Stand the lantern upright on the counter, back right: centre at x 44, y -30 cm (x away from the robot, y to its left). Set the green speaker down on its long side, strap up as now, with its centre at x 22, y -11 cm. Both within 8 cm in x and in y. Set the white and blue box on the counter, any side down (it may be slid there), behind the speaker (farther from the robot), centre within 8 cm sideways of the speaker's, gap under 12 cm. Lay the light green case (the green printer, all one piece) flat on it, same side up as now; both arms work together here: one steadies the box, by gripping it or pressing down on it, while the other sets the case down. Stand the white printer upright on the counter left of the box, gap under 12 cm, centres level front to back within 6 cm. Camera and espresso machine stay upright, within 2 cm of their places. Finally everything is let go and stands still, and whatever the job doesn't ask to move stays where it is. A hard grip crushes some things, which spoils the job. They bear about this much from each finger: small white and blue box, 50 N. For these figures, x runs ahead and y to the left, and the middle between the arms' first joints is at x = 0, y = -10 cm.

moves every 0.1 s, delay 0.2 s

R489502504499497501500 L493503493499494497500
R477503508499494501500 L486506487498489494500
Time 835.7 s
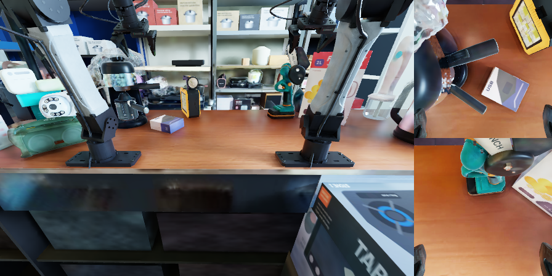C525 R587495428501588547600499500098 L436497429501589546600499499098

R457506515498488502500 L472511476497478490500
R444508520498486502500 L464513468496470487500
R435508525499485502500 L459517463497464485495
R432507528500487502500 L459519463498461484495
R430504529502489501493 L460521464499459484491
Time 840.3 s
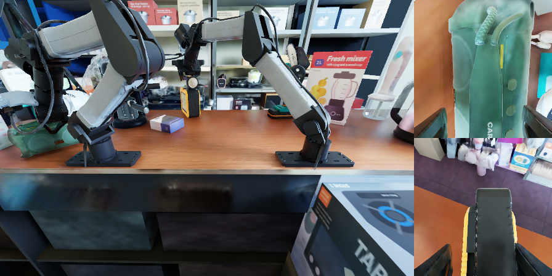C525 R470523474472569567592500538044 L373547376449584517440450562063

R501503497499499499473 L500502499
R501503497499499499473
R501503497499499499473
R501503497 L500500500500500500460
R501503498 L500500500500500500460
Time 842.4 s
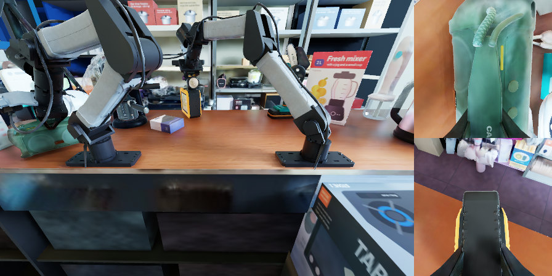C525 R472523474473571565592498540028 L373547376449585516440452564019

R506461484504502504490 L507463493502499503490
R503462489505502505490 L503458494503499507490
R501463494506502506490 L497455496505499511490
R499464499507503507490 L489458501505501513490
R499464499507503507490 L486463505506501514490
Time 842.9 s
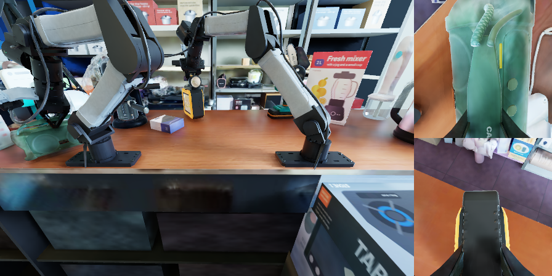C525 R475523469476575562591496541028 L381544371460591511434463566019

R499464499507503507490 L486470507505502513490
R499464499507503507490 L488473506505502512490
R500464499506503507490 L488473506505501512490
R501465500506503507490 L488473506505501512490
R502468503506503506490 L489477505504501511490
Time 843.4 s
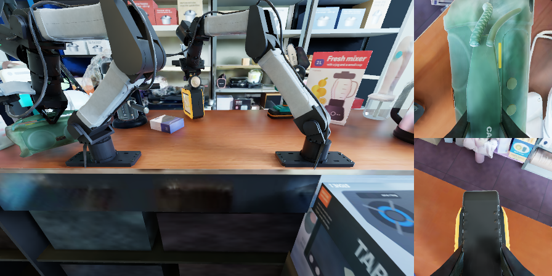C525 R474522468475575562591496541028 L381541371458590511435462565019

R502475505506502504490 L492485503503501507490
R501485506504501503490 L495493501502500504490
R499493505503501502490 L498497501
R499496504 L498498501
R500497503
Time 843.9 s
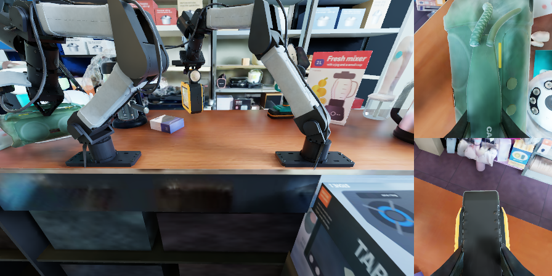C525 R475515468473571565592499539028 L378535372451586515439454564019

R500498502
R500499502
hold
hold
hold
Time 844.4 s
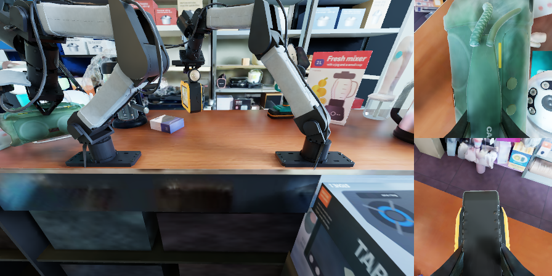C525 R474514468473570566592499539028 L378534372450585515439453564019

hold
R510499507499502502490 L505498499496501495490
R520498514497504504490 L510495498492501490490
R539497521496506507490 L517485502487500483490
R557496526494507508490 L521477506484498481490
R573497520494505506490 L527469517489500486490
R578500511493502503490 L530466526495500493490
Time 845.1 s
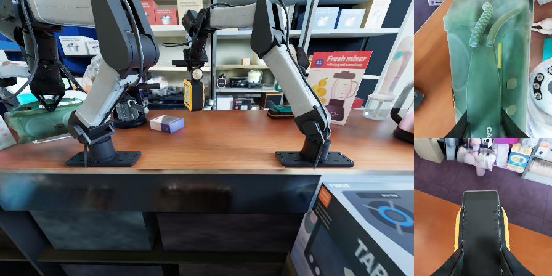C525 R481512474472569567594504534028 L383531374463592511438466571019

R576506499494497500490 L537471529500508496490
R571510491495493498490 L540478527502514496490
R569514485496491497490 L543486522503520495490
R569516482498490496490 L545489519504525494490
R567519481499490495490 L551491515505530493490
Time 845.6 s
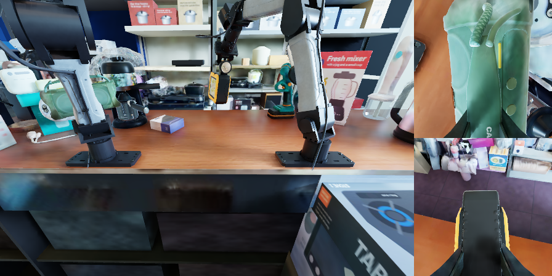C525 R517506480477568570597508524028 L399517388477595519453472584019

R566523480499491493490 L555491511505535492490
R551532481497491494490 L553494505503535491490
R537540484495491495490 L548495502502534492490
R514545488493490497490 L541498500502534495490
R499547491493490499490 L537499501503535497490
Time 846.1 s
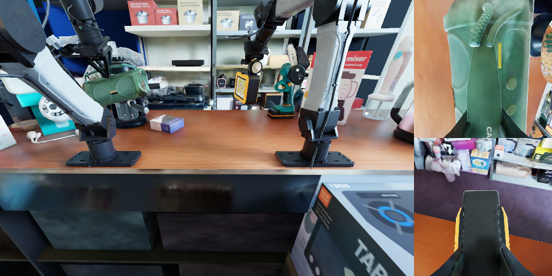C525 R549506476482565573597500524028 L420511396499593536493464593019

R491545492493491501490 L535499502504536499490
R491543492494493502490 L534500501504536499490
R493542492494494501490 L536503502505538500490
R494541492493495501490 L538505503505540500490
R494534491493495501490 L543510503504543500490
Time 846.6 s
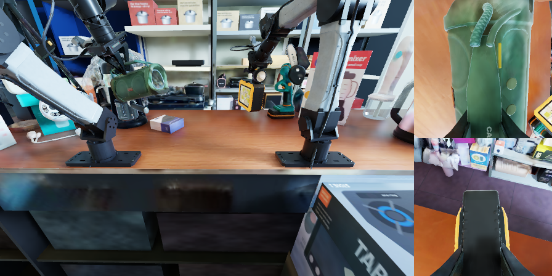C525 R552516475481566572596498528028 L434509398519590540533456583019

R494528492494495501490 L545516503502545502490
R494525493494495501490 L550522504501547503490
R494524492494495501490 L552528503500549504490
R494524492494495501490 L555532503500550504490
R494524492494495502490 L556535503500550504490
